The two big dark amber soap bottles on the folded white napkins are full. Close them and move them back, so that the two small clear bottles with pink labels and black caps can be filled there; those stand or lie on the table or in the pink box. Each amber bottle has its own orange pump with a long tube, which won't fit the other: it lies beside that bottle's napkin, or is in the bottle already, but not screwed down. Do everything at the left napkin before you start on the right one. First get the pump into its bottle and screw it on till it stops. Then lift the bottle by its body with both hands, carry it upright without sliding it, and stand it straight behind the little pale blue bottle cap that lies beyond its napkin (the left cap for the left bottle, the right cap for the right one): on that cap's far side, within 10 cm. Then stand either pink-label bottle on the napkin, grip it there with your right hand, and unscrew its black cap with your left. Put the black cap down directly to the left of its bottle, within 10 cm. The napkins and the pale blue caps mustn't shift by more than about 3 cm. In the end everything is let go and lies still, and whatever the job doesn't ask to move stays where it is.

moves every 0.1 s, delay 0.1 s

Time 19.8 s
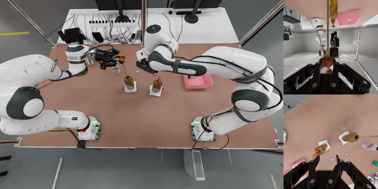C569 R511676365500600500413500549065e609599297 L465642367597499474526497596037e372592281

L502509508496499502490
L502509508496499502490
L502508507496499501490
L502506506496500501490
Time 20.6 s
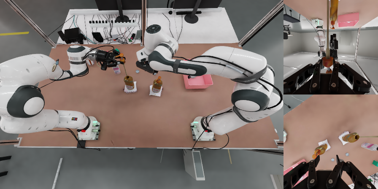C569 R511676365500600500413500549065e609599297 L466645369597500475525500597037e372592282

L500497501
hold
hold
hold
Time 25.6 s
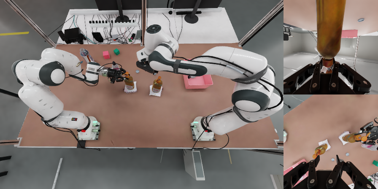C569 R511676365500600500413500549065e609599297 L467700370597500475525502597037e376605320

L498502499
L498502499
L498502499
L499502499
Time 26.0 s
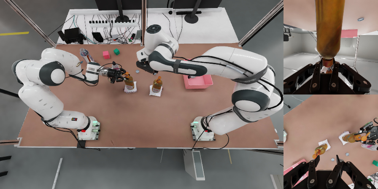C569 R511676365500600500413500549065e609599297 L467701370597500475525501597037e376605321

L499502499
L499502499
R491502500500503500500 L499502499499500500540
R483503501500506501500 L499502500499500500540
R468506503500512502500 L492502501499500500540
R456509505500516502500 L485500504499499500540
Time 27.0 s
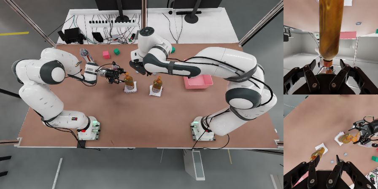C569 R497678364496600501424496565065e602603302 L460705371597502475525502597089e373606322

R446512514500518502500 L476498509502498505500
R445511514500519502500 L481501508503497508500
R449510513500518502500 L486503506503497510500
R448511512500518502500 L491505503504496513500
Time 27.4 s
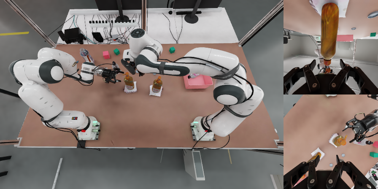C569 R483681366492600503436493576065e593610307 L453710374597509478522502597089e372606322

R449512512500519502500 L493505501504495516500
R453511512499518501500 L495503498504494517500
R458511511499516501500 L498504492503493520500
R463510512499514501500 L501506488503492522500
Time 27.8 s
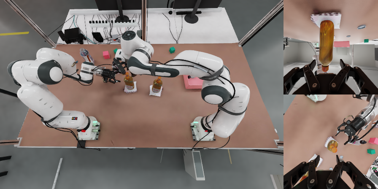C569 R470682367490599505448491585065e584619310 L450717377595525483518500598089e373604319

R474509511500511500500 L503499488501493517500
R485507510500508499500 L506496488500492514500
R493505508499505499500 L507495491500491512500
R497504507499504499500 L507497494499491511500
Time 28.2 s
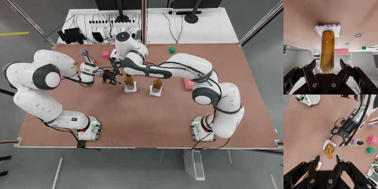C569 R463684368489599505453490588065e578626312 L450723375590542487515499599089e375600312

R499503507499504498500 L508495494499491510500
R500504506499504498500 L508492495499492508500
R498504505500503499500 L507490495499492506500
R495502504 L507489495499492505500
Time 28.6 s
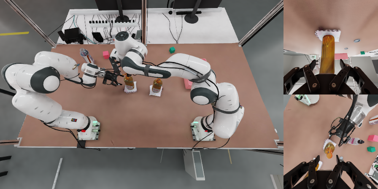C569 R464685370491599505456491589065e576628312 L452727374585552491512499599089e377599309

R496499502 L507490495499492505500
R498496500 L507490495498492505500
R500495499 L507487495498493504500
R501496499 L506484496498494502500
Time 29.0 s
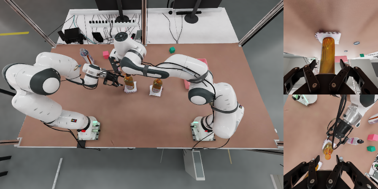C569 R463685370491599506456491590065e575630313 L453729374583556492510499600089e378599308

R502498499 L504482497499494500500
R502500499 L503481497499494499500
R502500499 L503481497499494499500
R503500500 L503481497499494499500
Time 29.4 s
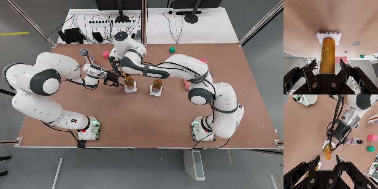C569 R463685370490599506456491589065e575630313 L453729374582556493509500600089e378598307

R503500500 L503482496499495500500
R503500500 L502484498
R503500500 L501487500
R502500499 L500492502
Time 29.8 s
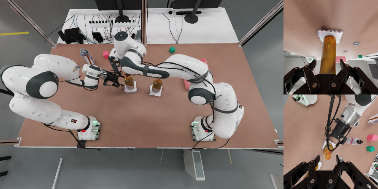C569 R463685370490599506456491590065e575630313 L454725372583556496504501600089e378597304

R502500499 L500498502
R502500499 L500502502
L501504502
L501504502
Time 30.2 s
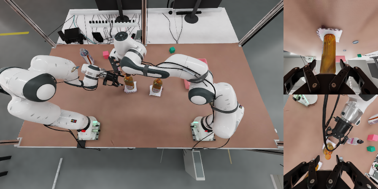C569 R463685370491599505456491590065e575630313 L453724372583556497504500600089e377596301

L501504503
L501504503
L501504503
L501504503
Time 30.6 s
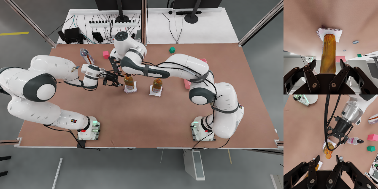C569 R464685370491599505456491589065e576629313 L453724372583556497504500600089e377596301

R498501501 L501503503
R498500501 L501503503
R498500501 L501501503
R498500501 L501500503
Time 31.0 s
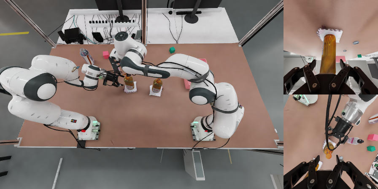C569 R464685370491599505456491589065e576629313 L454725372583556496504501600089e377596302

hold
hold
hold
hold
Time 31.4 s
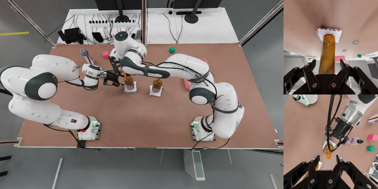C569 R463685370491599506456491589065e576629313 L454725373583556496504501600089e377597303

hold
R500506500499500499500
R500512500498500497500
R500524500497500495500 L503503498
R500534500496500493500 L507505498
R497529501497500495500 L507505498
R495529501497500496500 L513509498
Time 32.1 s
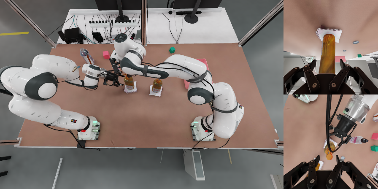C569 R465691369495600502456496590065e574633314 L454725372583556496504500600089e378597303

R495525501498500496500 L517511499
R497522501499500496500 L519512500
R497514501500500497500 L516510500
R497512501 L515509501
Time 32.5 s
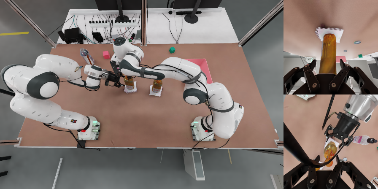C569 R464699370498600500457499590065e571638315 L458728372583556496505500600089e379598305

R498510500500499498500 L513508502
R499510501 L513508502
R499510501 L512507501
R498511501 L513507500
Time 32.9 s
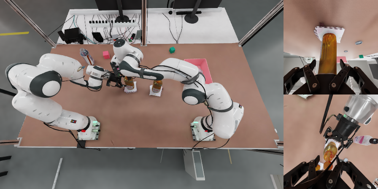C569 R464701369499600499457500590065e571640315 L461730372583556496505501600089e380599308

R498512501e493512499 L513507500
R498510501e494511499 L511506500
R498509501e494510498 L509505501
R498507501e494509498 L507504501
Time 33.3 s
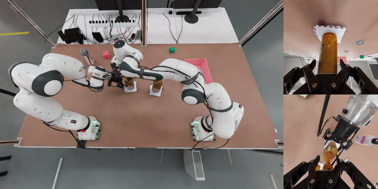C569 R464703369499600499457501590065e570640315 L463731372583556496505501600089e381600309

R498505501e494509498 L506503501
R498504501e494509498 L505502501
R498504500e494509498 L505502500
R498503500 L505502500
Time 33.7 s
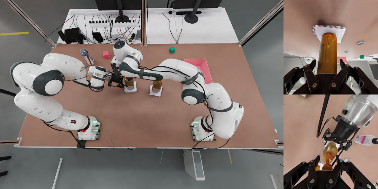C569 R464704370499600499457501590065e570640315 L463731372583556496504501600089e381600310

R498503500501499499460e494509498 L504501500500500500460
R498503500500499499460e495509499 L503501500500500500460
R498502500500499499460 L501501501500500500460
R499500501500500500460 L500500501500500500460
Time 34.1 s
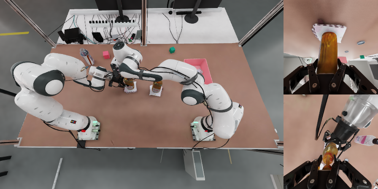C569 R464705370500600500456500590039e570641315 L464732372583556496505500600069e382600310

R500500500499500500462 L499500501500500500460
R500499500499500500462 L499500501500500500460
R500499500499500500462 L499500501500500500460
hold
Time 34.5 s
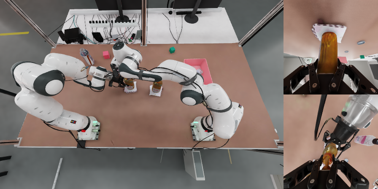C569 R464705370501600500456500590039e569642315 L464732372583556496505500600069e382600310

hold
hold
hold
hold
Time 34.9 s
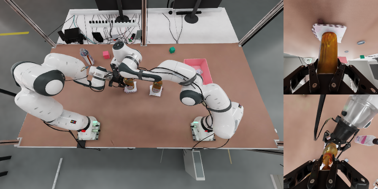C569 R464705370501600500458501591039e569643315 L464732372583556496505500600069e382600310

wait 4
R499501500
R500503500
R500505500
R500506500500518500490
R500507500500536500490
R500509500500551500490
R500510499500557500490
R500512499501560500490
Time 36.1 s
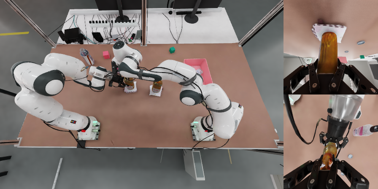C569 R464705370500600498496502600039e569643315 L464732372583556496504500600069e382600310

R500513499501561499490
R501514498501554499490
R502515498501548499490
R502516498501543499490
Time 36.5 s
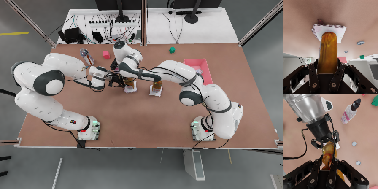C569 R463705371499600499549501587039e569642315 L464732372583556496504500600069e382600310

R503516497501541499490
R503517497500540499490
R503518497500540499490
R503518497500539499490
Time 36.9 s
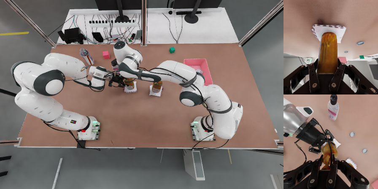C569 R463706371499600499579502561039e569641314 L464732372583556496504500600069e382600310

R504518496500539498490
R504517496500539498490 L501499499
R504517496500539498490 L501499499
R504517496500546499490 L502499499
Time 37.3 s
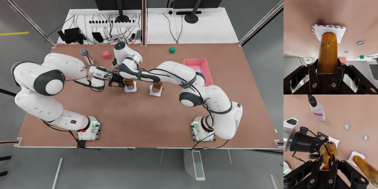C569 R462707371499600500596501527039e569641313 L464732372583556496504500600069e382600310

R504518495499554499490 L502499498
R504518495499560500490 L502499498
R504517495499562500490 L502499498
R504517495499563500490 L502499498
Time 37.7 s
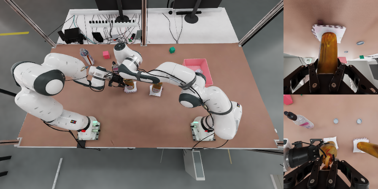C569 R463707372499600501596501473039e568640312 L464732372583556496504500600069e382600310

R503519495499563499490 L502499498
R503521495499563499490 L502499498
R503519495499563500490 L502499498
R503518495499563500490 L502499498
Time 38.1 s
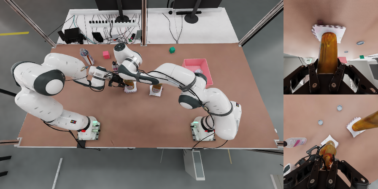C569 R463707372500600501563501422039e568639310 L464732372583556496505500600069e382600310

R503516495499564500490 L502499498
R500500500500500500490 L502499499
R500500500500500500490 L502499499
R501500501499493500490 L502499499
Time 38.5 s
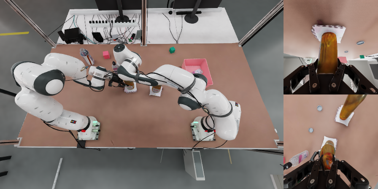C569 R463707371499600502534502406038e567639308 L464732372583556496505500600069e382600310

R501501501499495500490 L502499498
R501501500499497500490 L502500498
L502500498
L502500498
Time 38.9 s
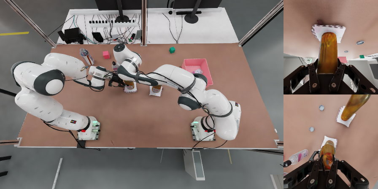C569 R463707371499600502536502407038e567639308 L464732373583556496505500600069e382600310

R501501500499498500540 L501500498
R501501500499499500540 L500501499
R501491500500499501540
R501480501500501502540
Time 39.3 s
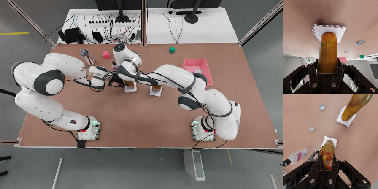C569 R463707371499600501539501408059e567638308 L464732373583556496505500600069e382600310

R503467502500503505530
R506457502499504508518
R513466502496506513505
R520480503493508517500
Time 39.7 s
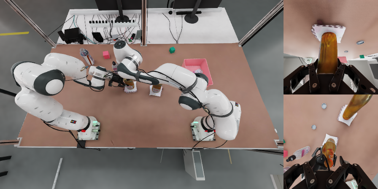C569 R460698372491600501538505408089e570634308 L464732373583556496505500600069e382600310

R529499501491509519500
R537513497490510519500
R540520493490510520500
R540522489490511520500
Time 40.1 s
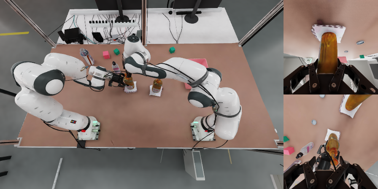C569 R463700377465594494529504404089e580621308 L464732373583556496505500600069e382600310

R538522487491511520500
R535522486492511520500
R528523486494510518500
R521525486496510515500
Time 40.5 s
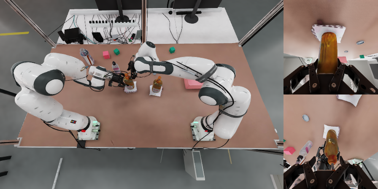C569 R466706376446583490521502402089e587615308 L464732373583556496505500600069e382600310

R512525487497508509500
R506523488498506505500
R503518490499504502500
R500516494500503501500
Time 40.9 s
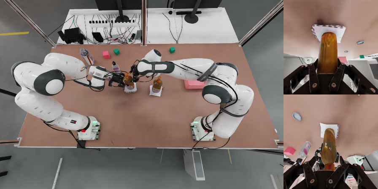C569 R466713373438578490516501401089e589614309 L464732373583556496505500600069e382600310

R500516497500503500500
R500514499500503500500
R499512500
R500509500
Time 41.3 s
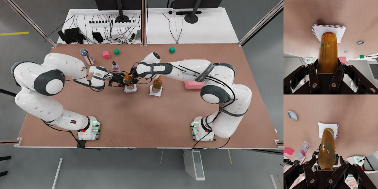C569 R465717372437577491516501401089e587616310 L464732373583556496505500600069e382600311

R499508501
R498508500
R499507501
R499507500
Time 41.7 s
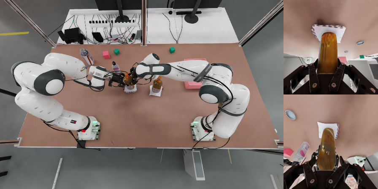C569 R464719372437577490516501401089e586617311 L464732373583556496505500600069e382600311

R500506501
R501505500
R502504500
R503503500
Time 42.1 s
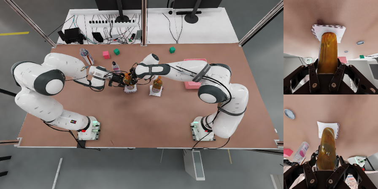C569 R463719372437577490516501401089e586618311 L464732373583556496505500600069e382600311

R503502500
R503502500500503499460
R504503499500502499460
R504503498500502499460
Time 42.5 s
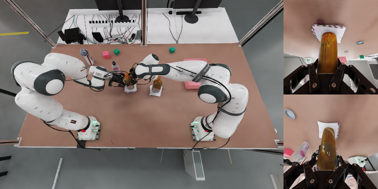C569 R463719373437577492515502401072e586618311 L464732373583556496505500600069e382600311

R504503497499502499460
R504503496499501499460
R504503497499501499460
R504503497499501499460
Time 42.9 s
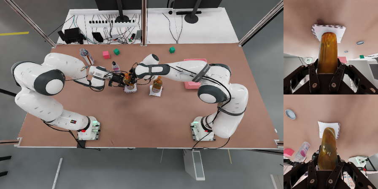C569 R463719373437577492515502401070e586618311 L464732373583556496505500600069e382600310

R504503497
R504503497
R504502497
R504502497
R504502497
R504502497
R504502497
R504502497
R504502497
R504502497
R504502497
R504502497
R504498497 L500495499
R504493497 L500491499
R505484499 L500482501
R506475501 L501473504
R509467510499502499490 L505465512500501500490
R513460519499503499490 L508457522500502500490
R517454532500503499490 L513451534502503499490
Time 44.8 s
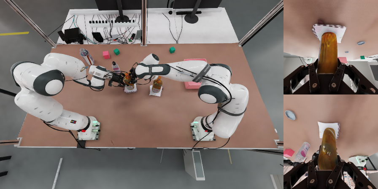C569 R463718373437577492513500401070e586617311 L464730373582557494506503600069e382600310

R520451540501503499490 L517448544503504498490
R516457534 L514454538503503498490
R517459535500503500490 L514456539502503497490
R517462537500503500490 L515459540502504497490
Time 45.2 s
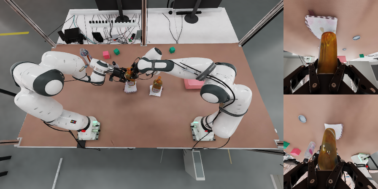C569 R468709383436577496508501400061e589615311 L468722382581558493507503600068e382600310

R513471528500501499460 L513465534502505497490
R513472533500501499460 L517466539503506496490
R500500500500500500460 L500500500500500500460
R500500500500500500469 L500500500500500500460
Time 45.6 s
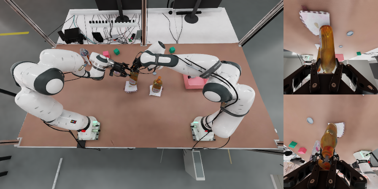C569 R472701391435576498504501400025e591613311 L469715391581558493507502600051e381600311

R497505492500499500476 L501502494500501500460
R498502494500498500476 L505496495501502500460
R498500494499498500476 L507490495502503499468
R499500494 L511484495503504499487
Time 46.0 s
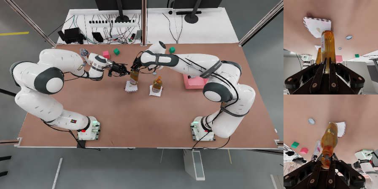C569 R471702390435576498503501400025e592613311 L465719390580559495503505600005e381601312

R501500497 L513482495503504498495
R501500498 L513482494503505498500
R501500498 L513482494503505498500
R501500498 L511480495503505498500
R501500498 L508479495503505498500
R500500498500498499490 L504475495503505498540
